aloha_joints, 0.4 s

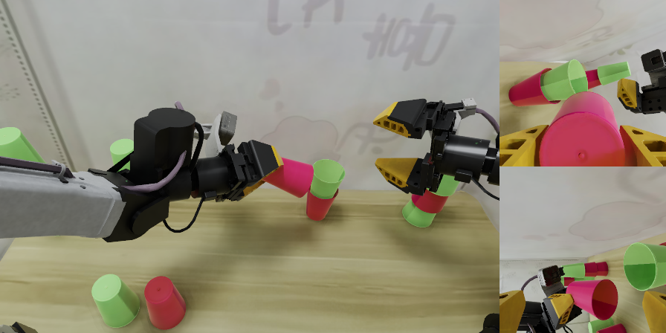R joints 2 52 32 -4 -45 64, 279 -184 226, 63 73 -28, -8 -30 -95, 82. L joints -38 84 35 32 29 -59, 272 -4 179, 37 -90 -25, -28 -36 89, 46. Camera -84 56 544, 70 -6 -71, -6 -100 2
[-0.668, 1.458, 0.615, 0.554, 0.501, -1.031, 0.49, 0.031, 0.903, 0.554, -0.071, -0.777, 1.125, 0.87]

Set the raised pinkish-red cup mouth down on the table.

[-0.661, 1.434, 0.801, 0.104, 0.503, -0.617, 0.38, -0.087, 1.016, 0.878, -0.600, -0.749, 0.602, 0.87]
